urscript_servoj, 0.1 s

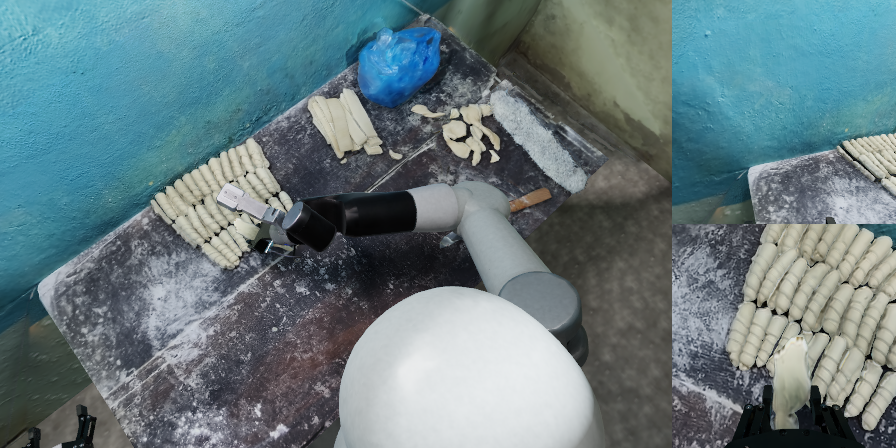R joints 55 30 -61 -100 109 50 -65, 504 -28 100, 54 23 -81, 40 -92 0, 36. L joints 14 25 -53 -121 -17 47 -57, 395 432 249, 93 -25 -28, -26 -97 0, 69. Camera 133 59 1021, 27 -24 -93, -66 -75 0
servoj([0.9679, 0.5156, -1.0675, -1.7425, 1.9047, 0.8717, -1.1368]) # right
rq_move(123) # right
servoj([0.2408, 0.4394, -0.9217, -2.1048, -0.3018, 0.8206, -1.0009]) # left
rq_move(0) # left

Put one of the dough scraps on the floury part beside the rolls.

servoj([1.0310, 0.3055, -1.1197, -1.5621, 1.8378, 0.8759, -1.0989]) # right
rq_move(130) # right
